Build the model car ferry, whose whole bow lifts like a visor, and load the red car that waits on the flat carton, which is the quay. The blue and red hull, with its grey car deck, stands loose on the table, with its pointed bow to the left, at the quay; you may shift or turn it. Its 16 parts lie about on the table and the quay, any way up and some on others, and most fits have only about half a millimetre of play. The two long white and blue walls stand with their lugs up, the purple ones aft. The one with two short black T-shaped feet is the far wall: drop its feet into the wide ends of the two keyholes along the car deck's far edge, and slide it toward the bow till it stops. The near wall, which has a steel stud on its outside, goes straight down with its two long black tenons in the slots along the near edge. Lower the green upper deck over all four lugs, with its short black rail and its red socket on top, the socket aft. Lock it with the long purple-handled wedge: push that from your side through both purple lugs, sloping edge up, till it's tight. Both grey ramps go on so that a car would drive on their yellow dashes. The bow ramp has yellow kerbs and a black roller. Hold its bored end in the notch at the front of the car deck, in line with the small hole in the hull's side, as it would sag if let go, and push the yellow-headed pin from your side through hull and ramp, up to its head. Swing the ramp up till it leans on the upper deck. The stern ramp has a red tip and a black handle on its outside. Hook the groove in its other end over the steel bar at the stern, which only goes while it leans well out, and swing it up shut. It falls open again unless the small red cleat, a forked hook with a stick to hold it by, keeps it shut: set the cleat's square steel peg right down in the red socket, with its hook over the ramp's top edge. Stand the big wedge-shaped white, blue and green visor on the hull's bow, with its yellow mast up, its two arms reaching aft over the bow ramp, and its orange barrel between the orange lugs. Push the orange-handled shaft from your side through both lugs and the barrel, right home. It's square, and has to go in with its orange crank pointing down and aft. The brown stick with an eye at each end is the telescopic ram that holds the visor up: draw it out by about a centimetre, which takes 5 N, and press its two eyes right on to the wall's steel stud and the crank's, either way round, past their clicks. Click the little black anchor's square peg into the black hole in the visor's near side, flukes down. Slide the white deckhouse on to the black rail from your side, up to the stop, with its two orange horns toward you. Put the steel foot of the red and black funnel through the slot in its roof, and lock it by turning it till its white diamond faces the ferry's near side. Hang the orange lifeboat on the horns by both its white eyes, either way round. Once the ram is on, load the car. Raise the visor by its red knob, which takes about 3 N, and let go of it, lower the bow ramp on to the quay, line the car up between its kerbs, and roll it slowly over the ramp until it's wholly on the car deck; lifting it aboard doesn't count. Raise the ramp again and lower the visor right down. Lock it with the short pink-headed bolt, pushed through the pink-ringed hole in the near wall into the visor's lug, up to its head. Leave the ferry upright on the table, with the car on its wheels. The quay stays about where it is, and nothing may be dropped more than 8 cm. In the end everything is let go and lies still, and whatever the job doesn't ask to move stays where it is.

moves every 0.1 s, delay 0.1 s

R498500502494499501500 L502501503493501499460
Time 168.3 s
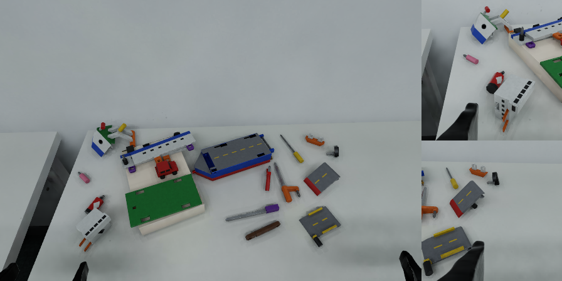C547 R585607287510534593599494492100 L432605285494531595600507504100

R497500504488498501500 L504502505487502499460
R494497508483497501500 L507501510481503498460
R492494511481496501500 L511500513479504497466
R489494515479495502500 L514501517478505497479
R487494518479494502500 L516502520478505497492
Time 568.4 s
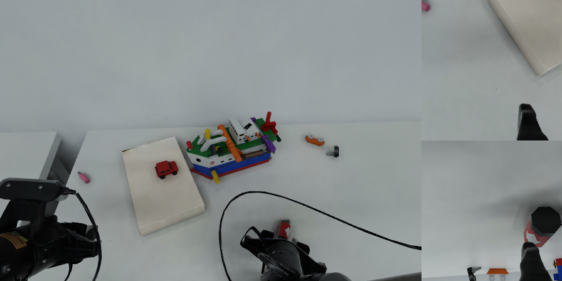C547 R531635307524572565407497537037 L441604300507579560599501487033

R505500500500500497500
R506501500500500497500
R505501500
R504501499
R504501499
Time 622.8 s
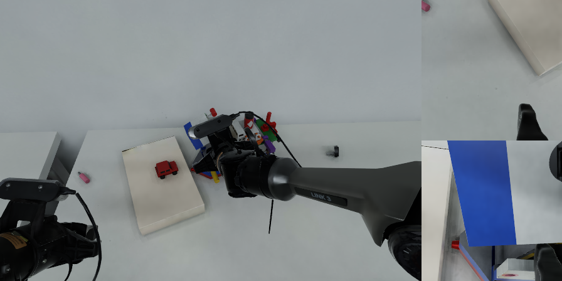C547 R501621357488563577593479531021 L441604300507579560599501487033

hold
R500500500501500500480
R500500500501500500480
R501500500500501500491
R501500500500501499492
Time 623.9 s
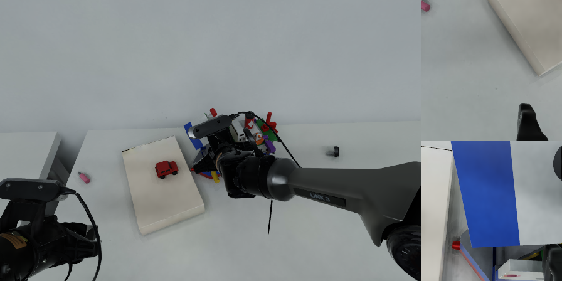C547 R501621357488563577593479531009 L441604300507579560599501487033

hold
R493498497500500501492
R486496494500499503492
R481496493499499504492
R477496492499499505492
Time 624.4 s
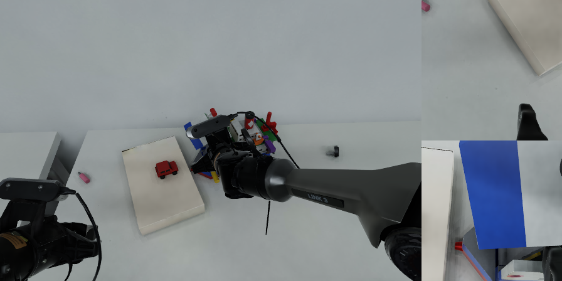C547 R499621356488563577593480531009 L441604300507579560599501487033

R477499492498499505492
R478501492498499505492
R478504493499499505492
R478506492499499504492
R479508493499499505492
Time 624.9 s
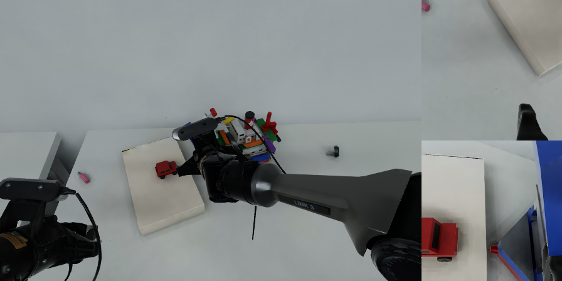C547 R490621353484563576594486531009 L441604300507579560599501487033

R480509493498499505492
R482511494498500505492
R482514494498499505492
R484516495498499506492
R486516495498499505492
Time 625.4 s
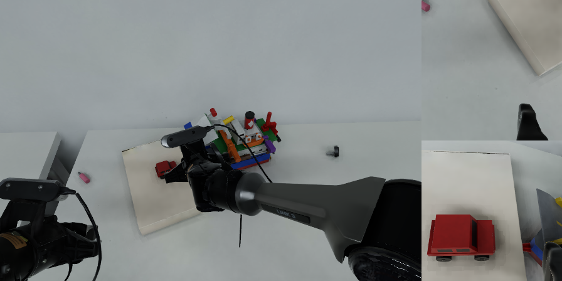C547 R484625352481564575595491531009 L441604300507579560599501487033

R489513496499499504492
R492512497499499503492
R493511498
R494511498499499503492
R495510498
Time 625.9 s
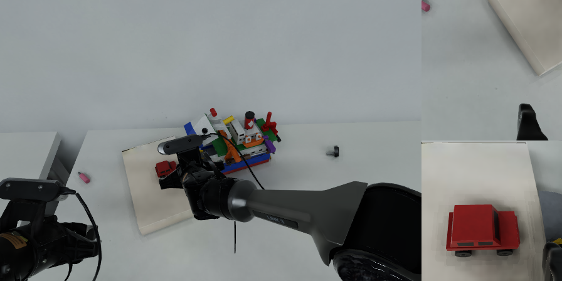C547 R481630350478564574595496531009 L441604300507579560599501487033

R495509497
R495510497
R496509497499498501492
R498506498
R498503498
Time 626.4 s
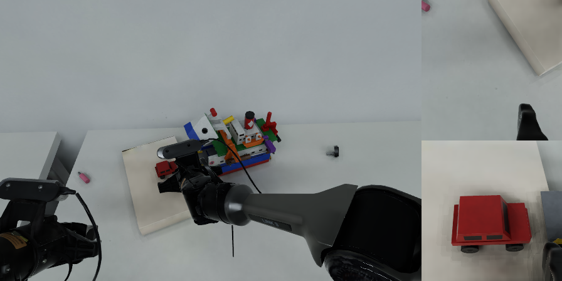C547 R480633350477564574595498531009 L441604300507579560599501487033

R498503498
R498503498
R498502498
R499502498
R499502498
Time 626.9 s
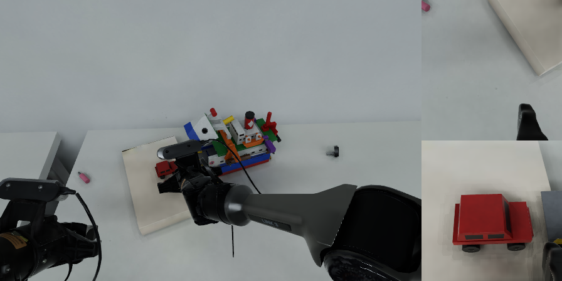C547 R479633350477564573595498532009 L441604300507579560599501487033

hold
hold
hold
hold
R500499500500500500514 L502502506497495496510
R500499500500500501511 L505504512494489493510
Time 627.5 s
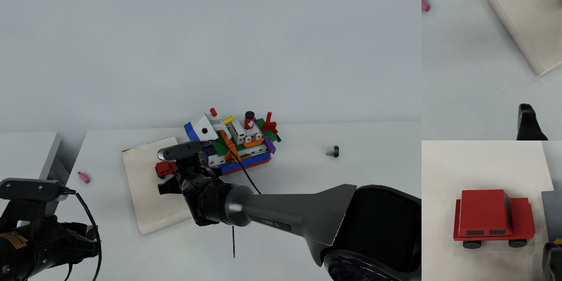C547 R479633350476564573595498532011 L441604300507579560599500488038

R500499500500500500507 L507504517493484490506
L507505519492481489500
R506491492 L507506520492481489500
R511484484 L507506520491481488500
R523481480500503500500 L507506519491482489500
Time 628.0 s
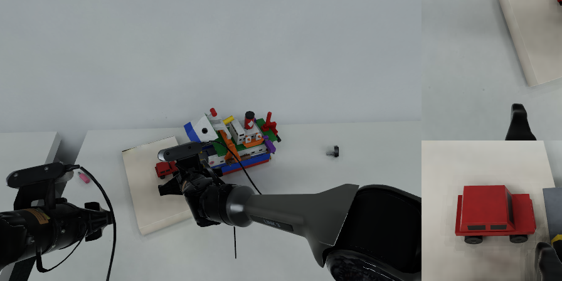C547 R481633347476565572594499533019 L443606307506585553598485514043

R529480478500503500500 L507506517491483490500
R527485483500503500500 L506505512493487492500
R530488485499503500500 L506505510494488493500
R534489485499504499500 L505506509494488493500
R539489483498504499500 L506506510493487492500
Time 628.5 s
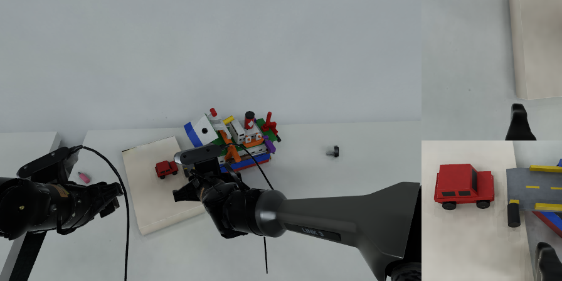C547 R492627339478567571595499530019 L445608313505588547591476534043

R529491489499503500500 L505504507494491494500
R530491490499503500500 L505504508494491494500
R533491488499503500500 L505505509494490493500
R538490484498503500500 L505506510493488492500
R528492489499503500500 L504505507495491494500
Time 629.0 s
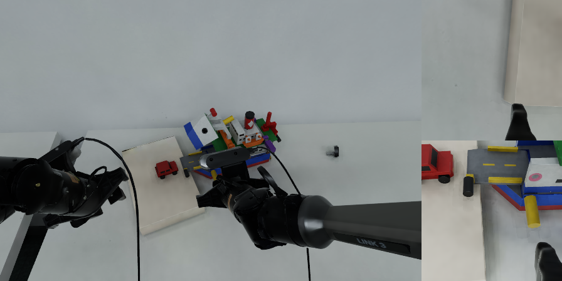C547 R504623333481568571596499527019 L446609316507591542584472546043

R528493489499503500500 L504504507494490494500
R531492487498503500500 L504504508494489493500
R539491484498504500500 L505505510493488492500
R528493489498503501500 L503505507494491494500
R529494488498503500500 L504505507494491494500
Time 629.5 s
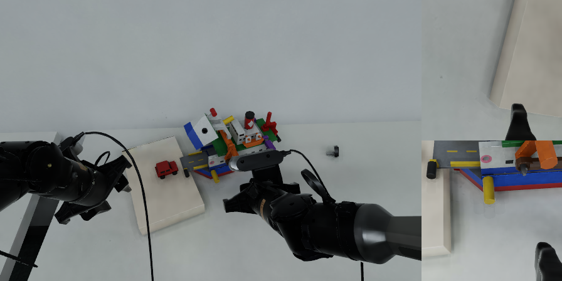C547 R518619327484570570597499523019 L448611320510592537573468560043

R532494486497502500500 L504505508494489494500
R539493482497503499500 L505505510493487493500
R528495487498502499500 L503504507494490494500
R528495487498502500500 L503505507494491494500
R532494486497503500500 L504505508494490493500
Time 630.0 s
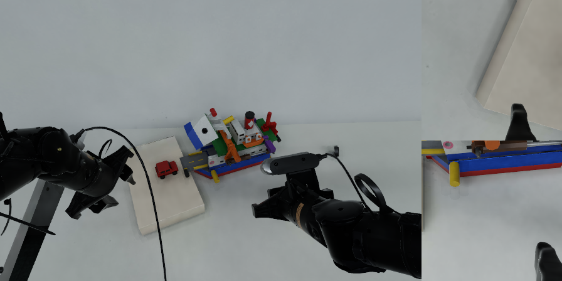C547 R530616322486571569598500520019 L449612323512594533562467571043

R539492483497503500500 L505506510493488492500
R528495487497502499500 L504504507494490494500
R528495486497502499500 L504504507494490494500
R531494485497502499500 L504505509494489493500
R537493482497503499500 L505506510493488492500
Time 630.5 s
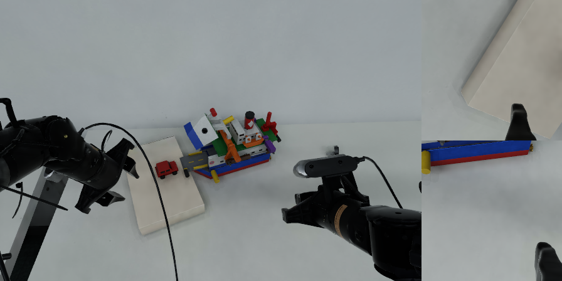C547 R544612316489573567599500516019 L451614327516594529549467581043

R539493481496503499500 L506506512492486491500
R540493481496503499500 L507506513491485490500
R532495484497502499500 L506505510492487492500
R532496483497502499500 L506506511491486491500
R534495483497502499500 L507507513491484489500
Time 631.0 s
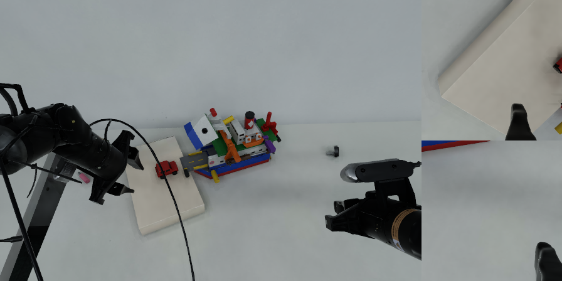C547 R558609310492575565599500512019 L453615332521594525532469590043

R525496487497501499500 L505505509493488492500
R524497486496501499500 L506506509492487491500
R527496485496502500500 L507506512491485490500
R531494484497502499500 L508507515490482488500
R528495484497501500500 L508507515489481488500
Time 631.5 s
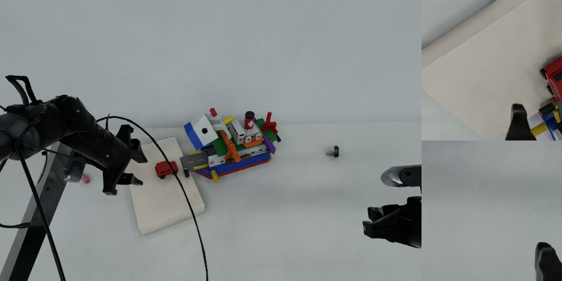C547 R572606304496577563600500507019 L455618339529593522507476597043

R517497489 L506505510492487491500
R507499494 L507505510492486491500
R500500497 L507505512491485490500
L506504509492488492500
L505504508493489492500
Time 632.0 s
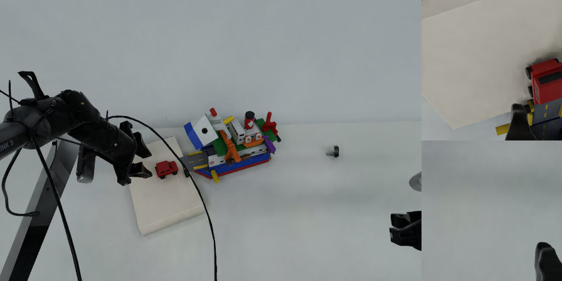C547 R576605301496578562600499508019 L458619344535591520486484598043

L505504507493490492500
L506504508493489492500
L505504506494491493500
L505504505494492494500
L504503506494492494500
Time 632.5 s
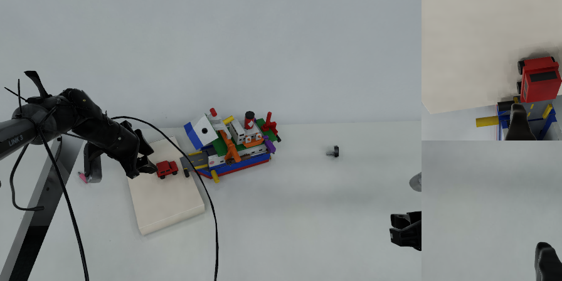C547 R576605301495579562600500508019 L459621347541589519471493595043

L505503506494492494500
L504503505495493494500
L503503502496495496500
L502502500497497497500
L502501499498499498500
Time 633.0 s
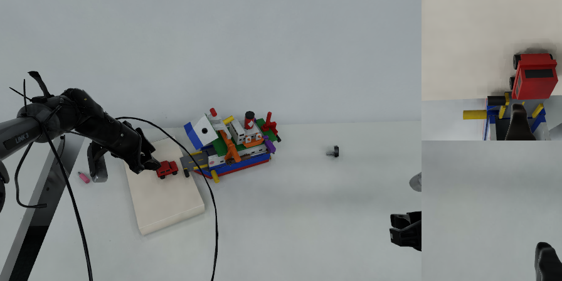C547 R576605301495579562600500508019 L460622349544588519463498593043

L502501499
hold
hold
hold
hold
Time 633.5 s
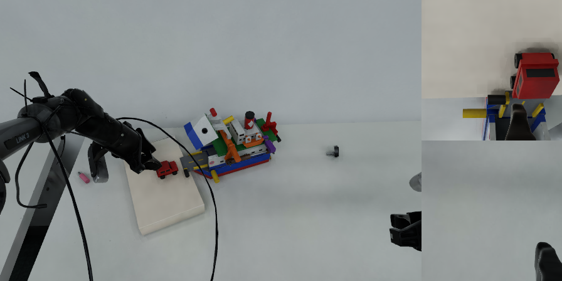C547 R576605301495579562600500508019 L461622349544588519463499593043

hold
hold
hold
L504507501
L507513501
L508514502499500500500
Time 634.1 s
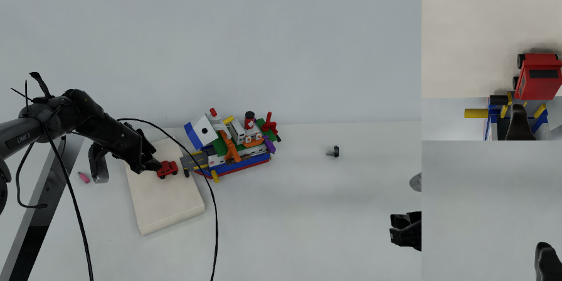C547 R576605301495579562600500508019 L461623349545587518463501593043

L508515501
L509514501
L508511502
L506508501
L505508501
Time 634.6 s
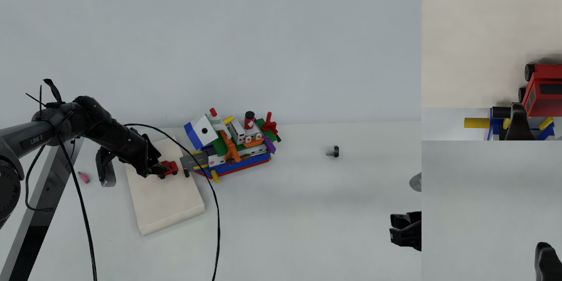C547 R576605301495579562600500508019 L463627350546587516462502592043

L506509501
L507510501
L507510501
L505507500
L503505500
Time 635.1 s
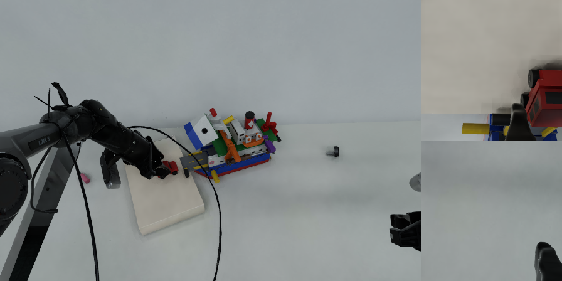C547 R576605301495579562600500508019 L465630350546587516462503592043

L503503499
L502503499
L502503499
L502503499
L502503499
L502501499
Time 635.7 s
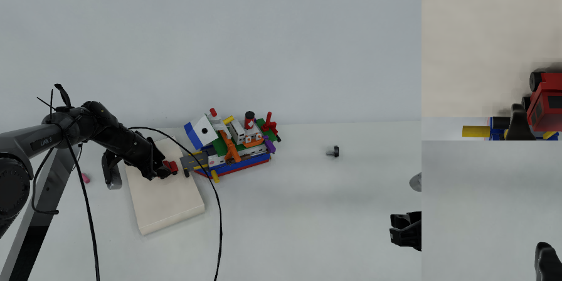C547 R576605301495579562600500508019 L465631350545588517462502593043

hold
hold
hold
hold
L500500500500500500460
L500500500500500500460
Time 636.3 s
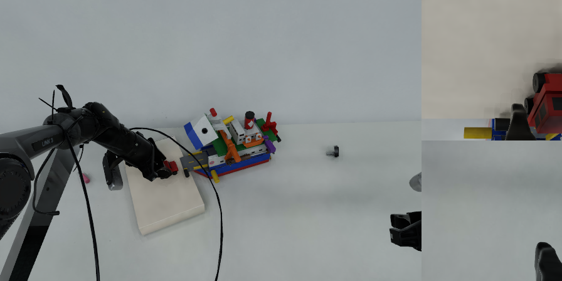C547 R576605301495579562600500508019 L465631350545588517462502593030

L500500500500500500470
L500500500500500500472
L500500500500500500472
L500500500500500500472
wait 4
L502499503500501500490
L503498505500503500490
L504497508500504500490
L504497507500504500490
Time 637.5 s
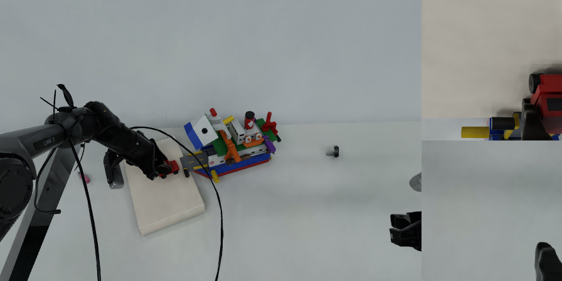C547 R576605301495579562600500508019 L466631352545587517463501593029

L504498506500505500490
L504500505500505500490
L502500504500504501490
L501500502499503501490
hold
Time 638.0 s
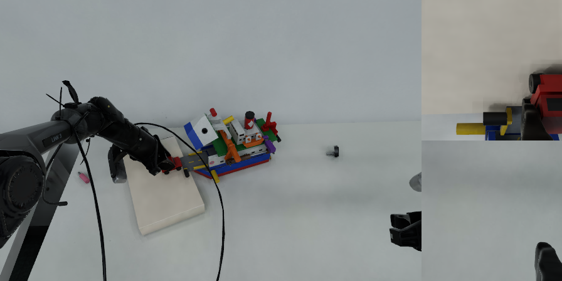C547 R576605301495579562600500508019 L468631354547587515467501594029

hold
hold
hold
hold
hold
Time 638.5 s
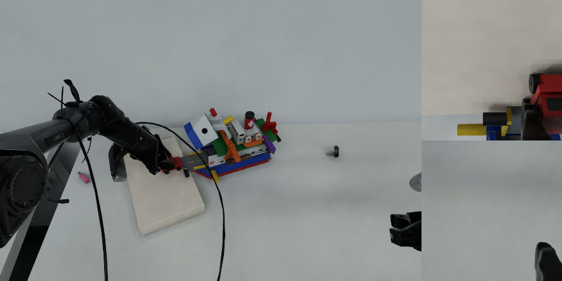C547 R576605301495579562600500508019 L468631354546587514468501595029

hold
hold
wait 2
L500500500500500500540
L500500500500500500540
L500500500500500500540
